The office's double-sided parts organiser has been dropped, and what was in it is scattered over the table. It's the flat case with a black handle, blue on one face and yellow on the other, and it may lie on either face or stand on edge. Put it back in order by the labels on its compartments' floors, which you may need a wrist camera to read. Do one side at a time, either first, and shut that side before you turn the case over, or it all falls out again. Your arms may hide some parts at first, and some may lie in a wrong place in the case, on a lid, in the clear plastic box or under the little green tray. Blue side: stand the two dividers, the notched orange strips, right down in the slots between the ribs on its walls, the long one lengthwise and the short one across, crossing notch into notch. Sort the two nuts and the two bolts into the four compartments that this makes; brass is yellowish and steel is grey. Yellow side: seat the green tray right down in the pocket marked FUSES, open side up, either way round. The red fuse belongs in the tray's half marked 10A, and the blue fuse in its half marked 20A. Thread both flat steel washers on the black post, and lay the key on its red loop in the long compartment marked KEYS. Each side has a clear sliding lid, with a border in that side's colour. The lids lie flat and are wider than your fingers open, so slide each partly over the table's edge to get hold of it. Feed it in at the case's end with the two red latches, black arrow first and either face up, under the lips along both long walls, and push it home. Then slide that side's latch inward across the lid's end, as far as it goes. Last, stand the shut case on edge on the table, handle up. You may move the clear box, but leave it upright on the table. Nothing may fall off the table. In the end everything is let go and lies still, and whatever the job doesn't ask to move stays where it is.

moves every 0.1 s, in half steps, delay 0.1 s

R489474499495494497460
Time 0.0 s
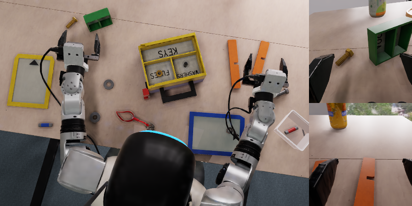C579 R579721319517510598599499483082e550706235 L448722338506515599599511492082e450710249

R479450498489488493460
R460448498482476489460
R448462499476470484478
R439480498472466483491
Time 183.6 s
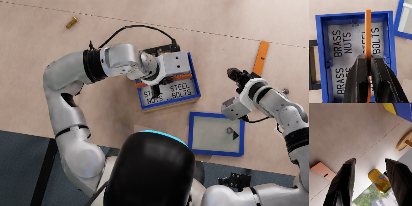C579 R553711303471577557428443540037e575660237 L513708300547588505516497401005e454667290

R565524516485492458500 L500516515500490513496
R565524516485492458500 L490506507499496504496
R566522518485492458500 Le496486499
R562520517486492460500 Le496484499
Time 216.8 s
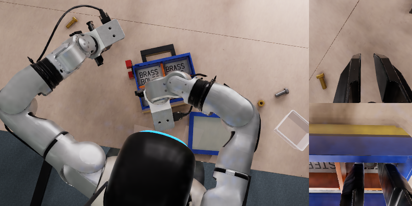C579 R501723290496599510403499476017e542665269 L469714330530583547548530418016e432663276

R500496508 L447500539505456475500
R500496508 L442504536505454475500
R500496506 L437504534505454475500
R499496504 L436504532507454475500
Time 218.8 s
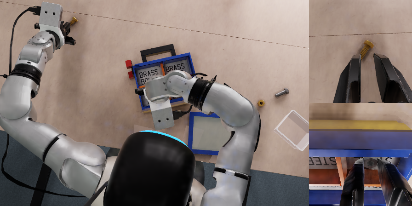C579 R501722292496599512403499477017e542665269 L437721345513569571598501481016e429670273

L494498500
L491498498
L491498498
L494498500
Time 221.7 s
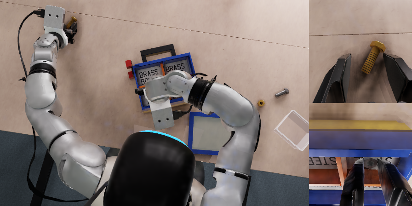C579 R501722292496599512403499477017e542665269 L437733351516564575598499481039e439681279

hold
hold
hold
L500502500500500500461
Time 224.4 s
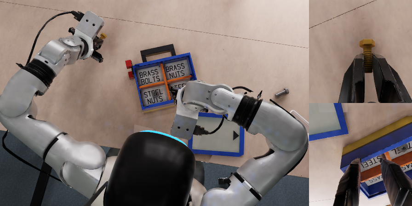C579 R520709283491599508404489527025e563656257 L464720331533582548583500444010e430666274

R549516468485542507500 L577456464507534496492
R551516470487542504500 L574460463506534494492
R551520470486542502500 L576460460506534494492e503504503
R552520472486544502500 L576462460506534494492e504508507
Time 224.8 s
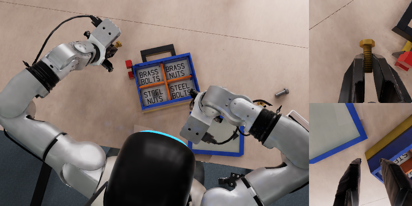C579 R529711279490599504415489551025e569656249 L475715323541581541570500429010e430665274

R552522472486544502500 L576462462508534491492
R552522472487544504500 L574464461510534491492
R552522472487544504500 L575466458510534491492
R550522472487544504500 L577468456509534489492
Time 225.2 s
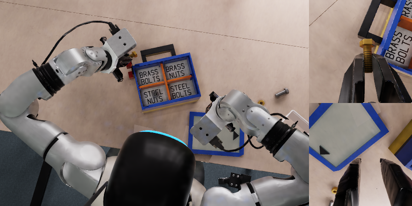C579 R539713275489599501432492573025e573656241 L486712315551580532556498417010e431666275

R551522474487544504500 L576470454507534489492
R551524474489544503500 L574472455507532489492
R553524476489546505500 L554504471505522490492
R553524476491546505500 L531540486504512493492
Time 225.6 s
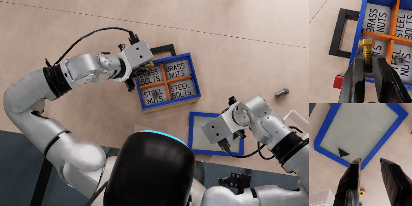C579 R548716272488599499453495588025e575656234 L496710307559577524539498408010e433667278

R553524476491546505500 L515562500505504494492
R549522477491542505500 L514558506506502494492
R534518481493530504500 L513536509506502494492
R532518482493530504500 L513510509506502494492
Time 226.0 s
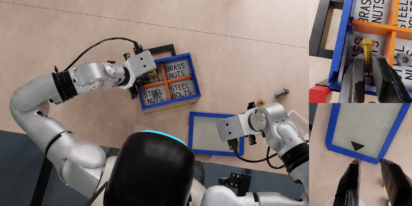C579 R557718269485599499476497597025e576655228 L498721305559577522538497407010e434673278

R532518480495530504500 L512494507506502494492
R535518479493530504500 L513488502505504494492
R523514485494520502500 L513488502505504494492
R517514487494516502500 L513488502503504495492e504510501
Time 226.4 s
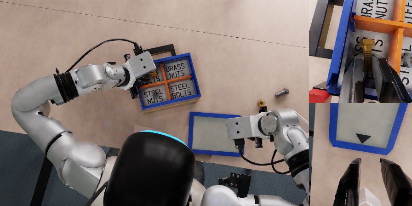C579 R562720267484599500492498600025e576655226 L497723306560577523538499407010e434674277

R517514487496516501500 L513488502503502495492
R520514483495518504500 L511488503
R520514483495518504500 L506490505
R518514484495516504500 L504494501
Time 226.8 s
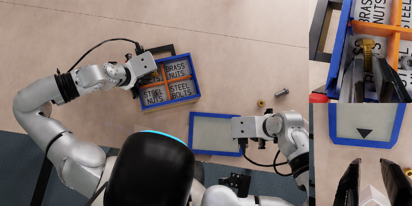C579 R565721266483599501500499600025e576655225 L499722306561576523537498407010e435675277

R517514487494516502500 L504496501
R513512488496512501500
R509510489496508501500
R505510488496506501500
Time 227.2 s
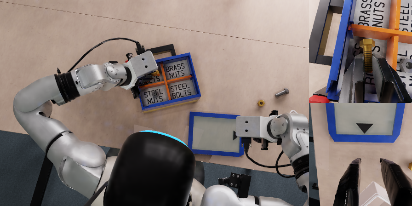C579 R567721265482598502506499600025e576655224 L499721306562575523537499407010e435675277

R503508489
R503508489
R503508489
R502508491
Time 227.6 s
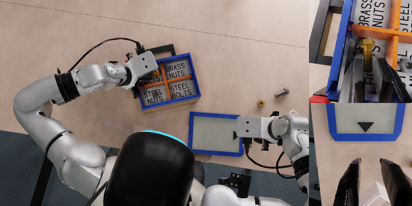C579 R567722265482598501508500600025e576655224 L499721306562575523537499407010e435676277

R501504496
hold
hold
hold
R505524503500500500540
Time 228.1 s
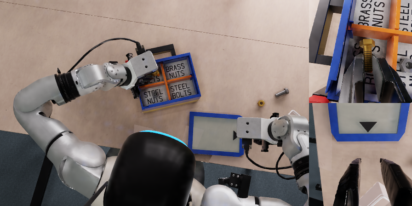C579 R567722264482598501509501600025e576656224 L499721306562575523537499407010e435676277

R507548504500500500540
R506554506500498500530
R504544507501496498511
R502530506
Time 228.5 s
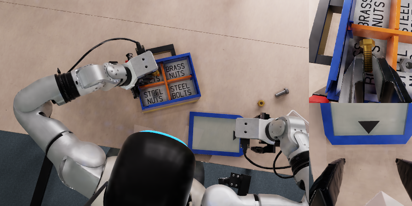C579 R568729264481598500510502600066e577658226 L499721306562575523537499407010e435676277

R499524502
R497520503
R496520501
R498512501
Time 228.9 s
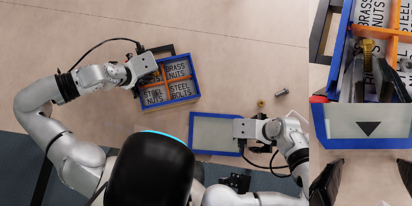C579 R567733265481598501509501600067e577660228 L499721306562575523537499407010e435676277

R498508501
R487508500
R477508501498494499500
R471508502498492499500
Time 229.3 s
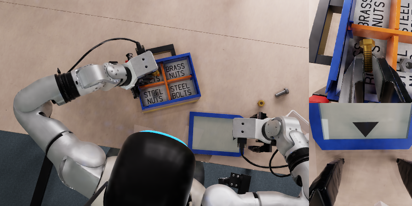C579 R567734266482598502510500600067e577660229 L499721306562575523537499407010e435676277

R463508503498490501500
R459508502497488503500
R455508503497488503500
R454508501497488503500
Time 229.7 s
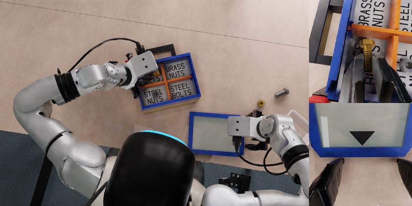C579 R565734267484599501508500600067e577661230 L499721306562575523537499407010e435676277

R454508499497486503500
R500500500500500500500
R500500500
R512502492
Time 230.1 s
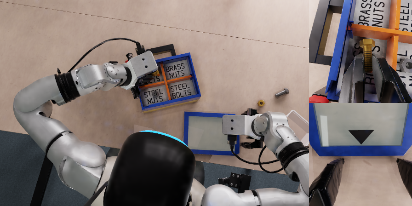C579 R562733267485599501507500600067e577661231 L499721306562575523537499407010e435676277

R508502498
R508502498
hold
hold
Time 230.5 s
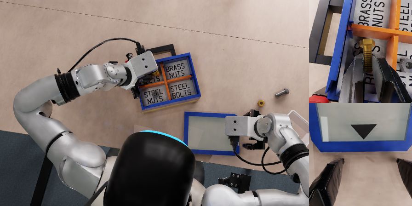C579 R564734267483599501507500600067e577661230 L499721306562575523537499407010e435676277

hold
R491502498
R480502498498496501500
R472502498498492501500
R464502498499490502500
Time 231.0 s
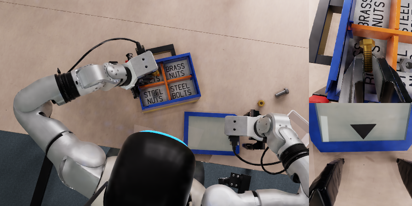C579 R563734267485599501508500600067e577661231 L499721306562575523537499407010e435676277

R458502500497486505500
R458502500497488505500
R456502501497486505500
R456502499497486505500
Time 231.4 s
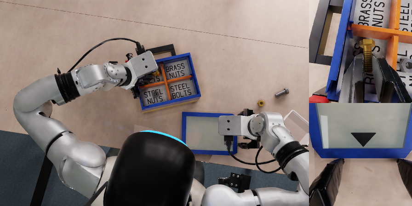C579 R559734268484599500504500600067e576661232 L499721306562575523537499407010e435676277

R454502499499486504500
R456504499499486502500
R456502501499486502500
R456502501497486503500
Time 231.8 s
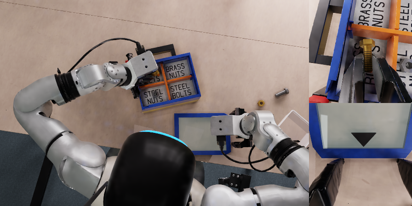C579 R554734268484599500499500600067e576662234 L499721306562575523537499407010e435676277

R456502499497486505500
R458502498497486503500
R457502496497486503500
R500500500500500500500
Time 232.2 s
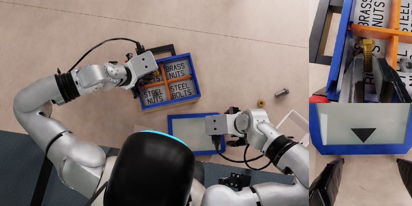C579 R551733269485599499497500600067e576662236 L499721306562575523537499407010e435676277

R500500500500500500500
R521500494
R506500500
hold
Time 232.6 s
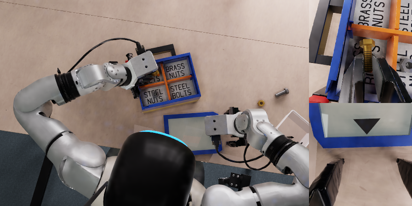C579 R552733269484599499496501600067e576663236 L499721306562575523537499407010e435676277

hold
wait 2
R491498498
R485496498
R477496501500496500500
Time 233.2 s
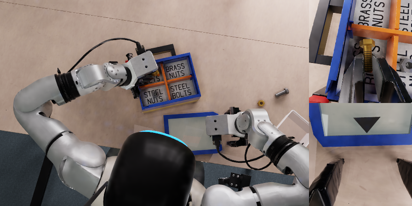C579 R552733269484599499497501600067e576663236 L499721306562575523537499407010e435676277

R469496501499492502500
R463498503499490504500
R463498503500490506500
R461498501500490506500
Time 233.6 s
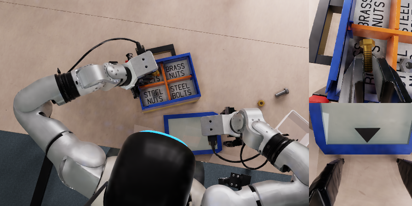C579 R549733269485599498494501600067e575663238 L499721306562575523537499407010e435676277

R459498502500488506500
R456498501499488504500
R458498500499488504500
R460498500501490504500
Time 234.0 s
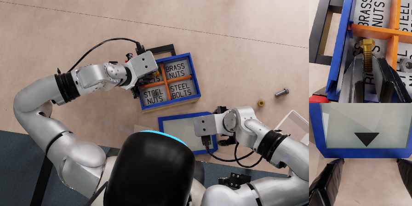C579 R544733269484599497488501599067e574664241 L499721306562575523537499407010e435676277

R460498500501490504500
R458498500501490502500
R460498500499490502500
R460498500499490502500
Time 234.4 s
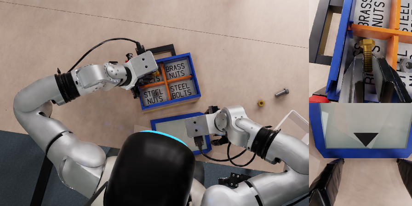C579 R538733269484599496484501599067e573665244 L499721306562575523537499407010e435676277

R462498499499490504500
R460498498499488504500
R500500500500500500500
R500500500
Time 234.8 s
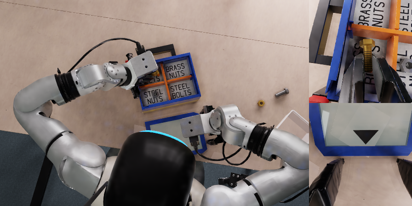C579 R535733270484599495480501598067e572666246 L499721306562575523537499407010e435676277

R524500497
R520500498
R507500502
hold
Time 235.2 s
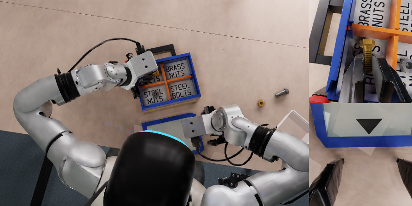C579 R537733269484599495481502598067e572666245 L499721306562575523537499407010e435676277

hold
R496498501
R492494500
R485494500503500495500
R479496500503498491500
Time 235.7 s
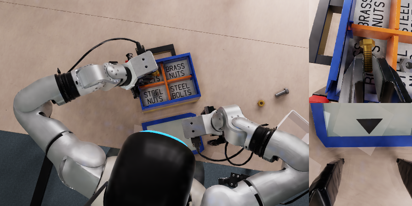C579 R537733269484599495481502598067e572666246 L499721306562575523537499407010e435676277

R473496500505494488500
R473496500505492488500
R475496501503494491500
R477496501502494493500
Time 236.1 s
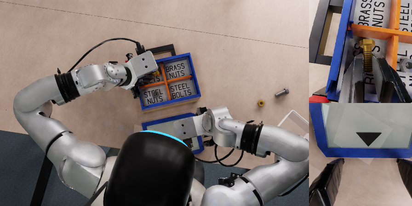C579 R533733269492600496478502598067e569667250 L499721306562575523537499407010e435676277

R475496499501494498500
R473496500502492501500
R471496500502492501500
R468496499501490502500
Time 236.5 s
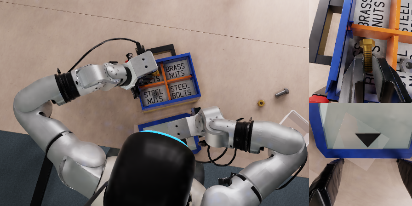C579 R530733269495600497476502597067e566668254 L499721306562575523537499407010e435676277

R470496499501490502500
R472496498501492502500
R470496499501492504500
R468496497501492504500
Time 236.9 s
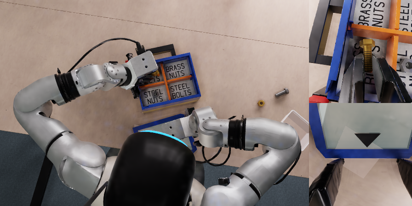C579 R527733269495600497472502596067e564670257 L499721306562575523537499407010e435676277

R470496497501492502500
R470496497501490502500
R470496497501490502500
R470496497501492502500
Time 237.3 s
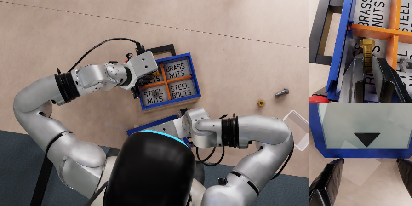C579 R522733268495600496469502595067e560671259 L499721306562575523537499407010e435676277

R472496496501492502500
R472496498501492502500
R472496498501492502500
R472496498501492502500
